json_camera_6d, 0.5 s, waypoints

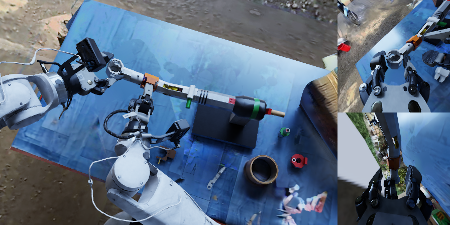R -64 -49 727, 13 -78 62, -36 54 76, 65. L -146 -117 713, 71 -39 59, 49 87 -1, 44. Camera 857, 0 -31 -95
{"right": {"position": [-0.064, -0.049, 0.727], "rotation": [0.923, 0.321, 0.214, -0.364, 0.543, 0.756], "gripper": 0.065}, "left": {"position": [-0.146, -0.117, 0.713], "rotation": [0.508, -0.297, -0.808, 0.487, 0.873, -0.015], "gripper": 0.044}}

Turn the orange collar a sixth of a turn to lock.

{"right": {"position": [-0.064, -0.050, 0.727], "rotation": [0.923, 0.320, 0.214, -0.364, 0.543, 0.757], "gripper": 0.064}, "left": {"position": [-0.133, -0.112, 0.717], "rotation": [0.507, -0.299, -0.809, 0.485, 0.874, -0.019], "gripper": 0.000}}
